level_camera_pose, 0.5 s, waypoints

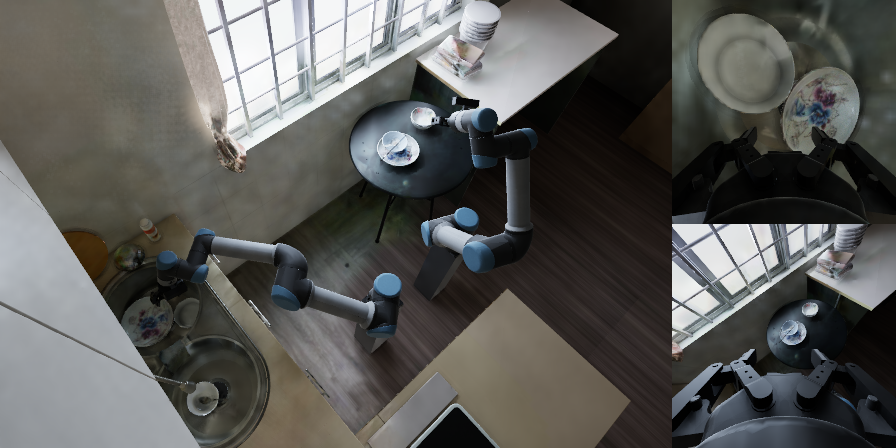R 432 1240 1140, -21 75 63, 97 22 6, 85. L -698 1795 626, -23 95 -23, -72 -32 -61, 85. Camera 1886, 1 87 49, 100 -2 0
R608810535479575563597522506085 L326949407477595477428468439085

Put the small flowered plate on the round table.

L322962404476594477428467440034
